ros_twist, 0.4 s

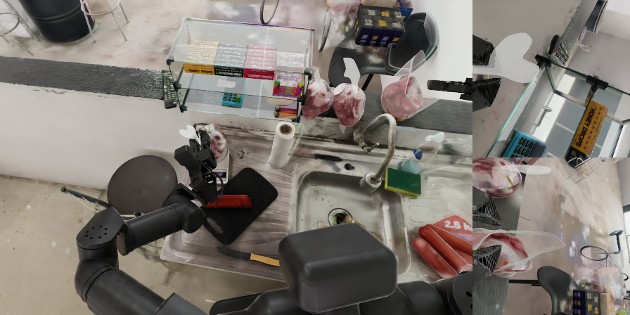R 553 -526 364, 78 12 -61, 0 -98 -20, 28. L 630 195 158, 98 2 -20, 10 -92 39, 8. Camera 36 147 977, 50 -7 -86, -15 -99 0

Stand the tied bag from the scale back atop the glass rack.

right_twist: {linear: {x: 0.000, y: 0.000, z: 0.000}, angular: {x: 0.00, y: 0.00, z: 0.00}}
right_gripper: {position: 0.028}
left_twist: {linear: {x: -0.017, y: -0.003, z: 0.033}, angular: {x: 0.00, y: 0.00, z: 0.00}}
left_gripper: {position: 0.000}
